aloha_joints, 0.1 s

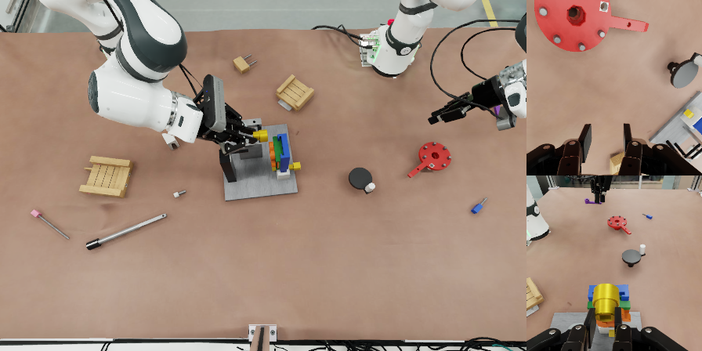R joints 20 15 17 -110 59 135 -100, 486 -15 298, -10 76 -64, 99 12 -1, 24. L joints -45 -29 66 -153 -6 128 -23, 365 540 181, -2 -56 -83, 70 -60 39, 38. Camera 827 30 932, -34 -2 -94, 0 100 -2
[-0.779, -0.514, 1.152, -2.670, -0.112, 2.230, -0.405, 0.43, 0.343, 0.264, 0.303, -1.916, 1.034, 2.353, -1.751, 0.26]

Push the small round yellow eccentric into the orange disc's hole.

[-0.746, -0.476, 1.184, -2.633, -0.004, 2.169, -0.315, 0.43, 0.342, 0.264, 0.303, -1.917, 1.034, 2.353, -1.751, 0.00]
